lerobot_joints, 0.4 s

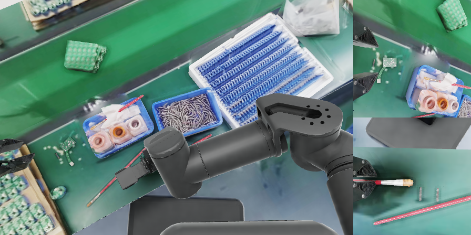R joints -69 -1 109 -106 -19 72 40, 241 112 14, -3 5 -100, 82 57 0, 7. L joints 52 36 53 -129 3 40 -71, 230 478 157, 39 -31 -87, -61 -79 0, 46. Camera 161 56 854, 27 2 -96, 8 -100 0
{"right_j1.pos": -69.0, "right_j2.pos": -0.8, "right_j3.pos": 109.2, "right_j4.pos": -105.6, "right_j5.pos": -19.1, "right_j6.pos": 71.7, "right_j7.pos": 39.8, "right_grip.pos": 7, "left_j1.pos": 51.6, "left_j2.pos": 35.8, "left_j3.pos": 53.2, "left_j4.pos": -128.6, "left_j5.pos": 3.2, "left_j6.pos": 39.7, "left_j7.pos": -71.1, "left_grip.pos": 42}

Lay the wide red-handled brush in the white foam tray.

{"right_j1.pos": -69.4, "right_j2.pos": -0.7, "right_j3.pos": 108.4, "right_j4.pos": -107.1, "right_j5.pos": -19.0, "right_j6.pos": 73.2, "right_j7.pos": 40.6, "right_grip.pos": 0, "left_j1.pos": 51.6, "left_j2.pos": 35.8, "left_j3.pos": 53.2, "left_j4.pos": -128.6, "left_j5.pos": 3.2, "left_j6.pos": 39.7, "left_j7.pos": -71.1, "left_grip.pos": 42}
